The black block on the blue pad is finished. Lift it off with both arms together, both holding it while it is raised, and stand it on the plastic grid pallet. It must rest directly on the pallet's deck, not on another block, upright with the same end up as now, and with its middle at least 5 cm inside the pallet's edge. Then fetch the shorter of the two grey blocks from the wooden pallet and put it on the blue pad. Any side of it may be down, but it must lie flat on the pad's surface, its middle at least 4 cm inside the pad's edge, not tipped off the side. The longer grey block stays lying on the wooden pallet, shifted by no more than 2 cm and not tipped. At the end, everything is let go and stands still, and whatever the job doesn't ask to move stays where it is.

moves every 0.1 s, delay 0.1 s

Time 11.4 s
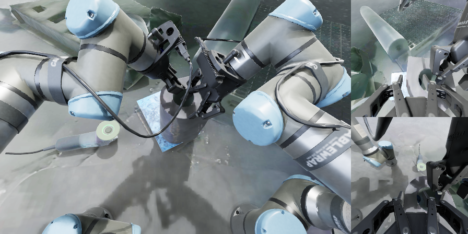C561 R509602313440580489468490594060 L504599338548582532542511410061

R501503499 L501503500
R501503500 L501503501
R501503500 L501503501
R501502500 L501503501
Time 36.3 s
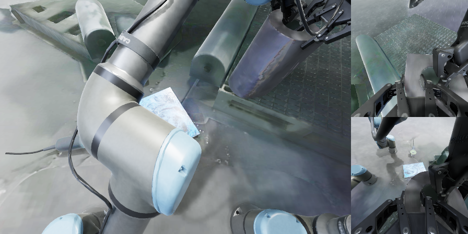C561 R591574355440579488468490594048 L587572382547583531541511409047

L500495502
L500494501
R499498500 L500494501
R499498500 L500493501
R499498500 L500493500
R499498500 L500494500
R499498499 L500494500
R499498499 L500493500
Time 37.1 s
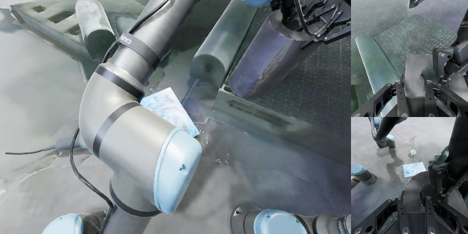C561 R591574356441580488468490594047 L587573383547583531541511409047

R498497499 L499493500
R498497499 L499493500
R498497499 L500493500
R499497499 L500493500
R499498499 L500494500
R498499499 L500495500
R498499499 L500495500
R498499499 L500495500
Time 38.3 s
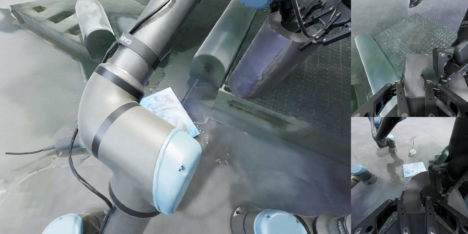C561 R591576356441580488468490594047 L587574383547583531541510409047

R498498499 L500494500
R498498499 L500494500
R499498499 L500494500
R499498499 L500494500
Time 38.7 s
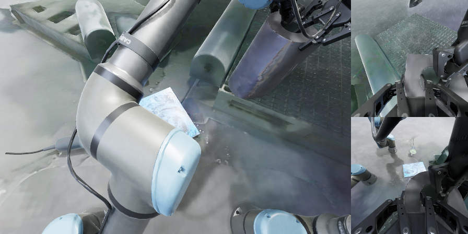C561 R591576356440580489468490594047 L587574383547583531541511409047

R499498499 L500494500
R499498499 L500494500
R499498499 L500494500
R499498499 L500494500
R499499499 L500494500
R499499499 L500495500
R498500499 L500496500
L500496500
R499501499 L500497500
L500497500
L500497500
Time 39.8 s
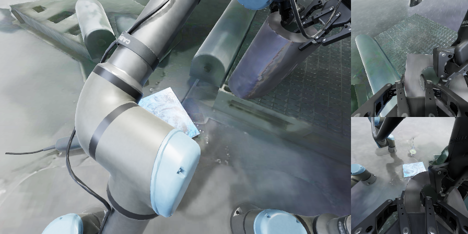C561 R591576356440579489468489594047 L587574383547582531541511409047

L500497500
L500497500
L500497500
L500497500
L500497500
L500497500
L500497500
R499501499 L500497500
R499501500 L500497501
R498501501 L499498502
R497501502499499499490 L498498503499500499490
R497501504498499499490 L497499505
R497501505 L497500505498500498490
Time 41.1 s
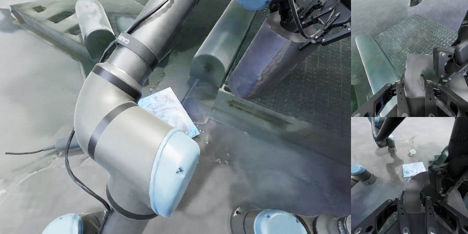C561 R590576357441580488467490594047 L586574383548583530541509409047

R498501503498500499490 L499499504
R498501503 L499499504
R498502503498500499490 L498500504
R497502503 L498500504499500499490
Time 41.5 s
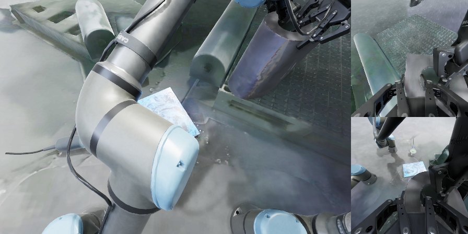C561 R590576358442580487467492594047 L586575385549582529541508409047

R498502502 L498500503
R498501501498500499490 L498500503
R498501502 L498500503
R498501502 L498500503500500499490
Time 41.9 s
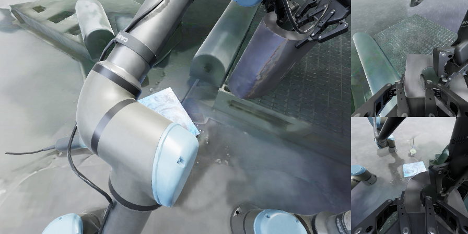C561 R589576359442580486467493594047 L585575386549582528541507409047

R498501502 L499500503
R498501502499500499490 L499500503499500499490
R498501502 L499500503
R498501502498500499490 L499500503
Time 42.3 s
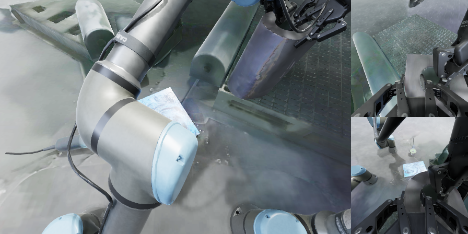C561 R588576360443581485468494594047 L584575386550582527541505409048

L499500502500500499490
R498501502 L499500503
R498501501 L499500502499500499490
R498501502498499500490 L498501503
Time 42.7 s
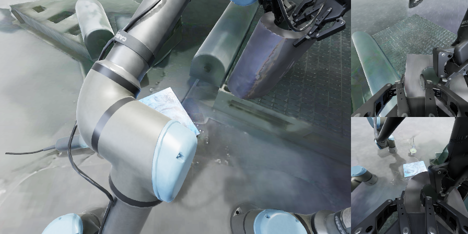C561 R588576360443581484468495595047 L584576387550582527541505409048

R499501502 L498501503
R499501502 L498501503499500499490
R500501501 L499501502
R499502502499500499490 L499501503
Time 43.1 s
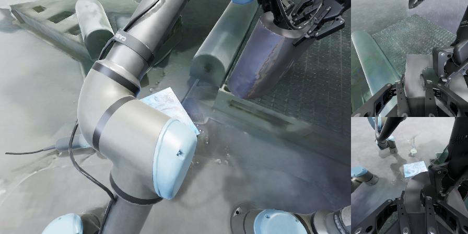C561 R588576361443580483467497594047 L584576387551582525541503409047

R499502502 L499502503
R499502502 L499502503
R499502501 L499502502
R499502501 L499502502
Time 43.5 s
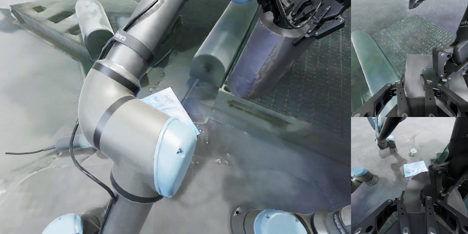C561 R588576361444581483467497594047 L584576388551582525541503409047

R499502501 L499502502
R499502501 L499502502
R499502501 L499502502
R499502501 L499502502
R500502501 L499502502
R499502500500500500514 L499502501500499500514
R498502499500500500511 L498502500500499500511
R498502499500500500511 L497501500500499500511
R498502498 L497501499500500500505
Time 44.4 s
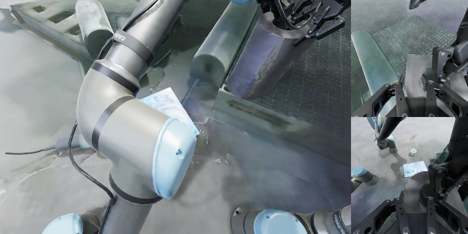C561 R587576361443581483467497594059 L583576388551582526542503409059

R500500499 L498500499
R501500499 L498500499
R504496500 L497496499
R506494501 L495492498
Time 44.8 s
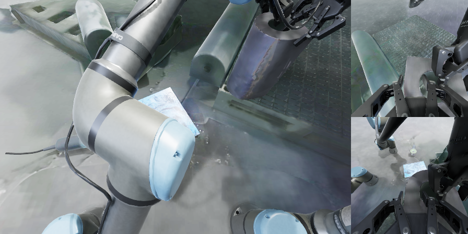C561 R587575360443581483467497594058 L583575387551582526541503409058

R511486503 L491484496
R514482505 L487479494
R518475506 L484473492
R520471507 L482469490
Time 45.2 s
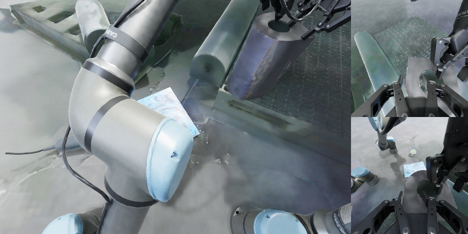C561 R591568362443581483467497594058 L579568385552582526541503409058

R522468507 L480465490
R522468508 L480466490
R519474507 L483471492
R511486504 L490484495
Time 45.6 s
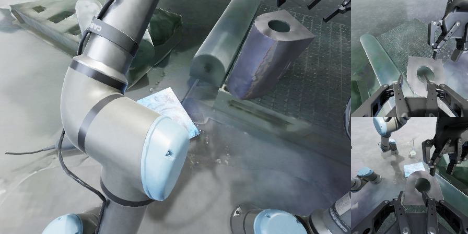C561 R598555364443581483467496594058 L573555382552581526541503409059

R505498501 L496497499
R502503500 L499504501
R502501500 L499504501
R502501500 L499504501
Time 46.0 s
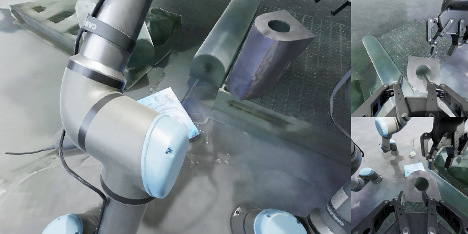C561 R599554364443581483467497594058 L572554382552581526541503409059

R501502500 L499504501
R501503500 L499503501
R501503500 L499503501
R501502500 L499503501
